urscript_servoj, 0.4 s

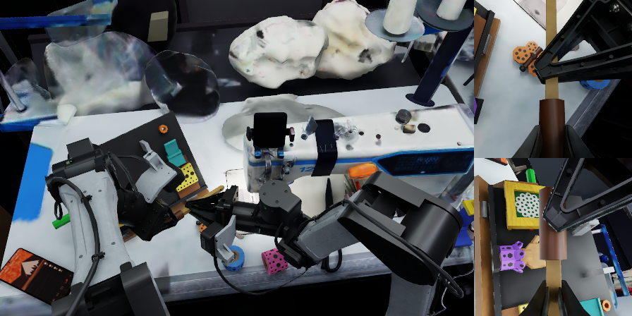R joints 43 107 35 66 -27 -74, 282 150 131, 35 93 -10, 33 -3 94, 8. L joints 18 82 66 -73 34 64, 254 195 152, 18 -52 -83, -74 -63 24, 17. Camera -95 109 820, 58 -7 -81, -13 -99 0
servoj([0.7441, 1.8602, 0.6047, 1.1526, -0.4678, -1.2890]) # right
rq_move(233) # right
servoj([0.3223, 1.4353, 1.1452, -1.2758, 0.5880, 1.1159]) # left
rq_move(212) # left

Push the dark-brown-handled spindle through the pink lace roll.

servoj([0.7441, 1.8609, 0.6047, 1.1535, -0.4678, -1.2899]) # right
rq_move(255) # right
rq_move(132) # left
